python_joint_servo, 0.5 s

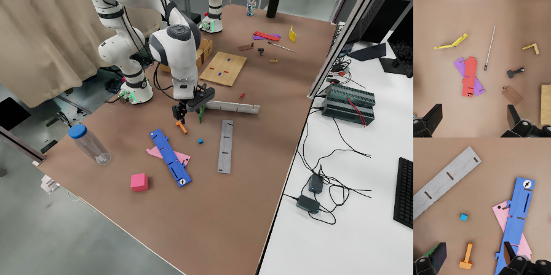R joints -8 2 -13 -119 0 122 -4, 521 -720 263, 0 -1 -100, -29 -96 1, 80. L joints 8 5 -9 -80 3 83 -2, 565 533 501, -3 4 -100, 2 -100 -4, 89. Camera 852 -1152 858, -30 50 -81, 88 48 -2
right.servo_j([-0.140, 0.037, -0.225, -2.080, 0.004, 2.127, -0.062])
right.gripper.move(0.080)
left.servo_j([0.132, 0.095, -0.162, -1.392, 0.047, 1.453, -0.041])
left.gripper.move(0.089)

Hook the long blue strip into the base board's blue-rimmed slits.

right.servo_j([-0.270, 0.256, -0.303, -2.131, 0.125, 2.376, -0.193])
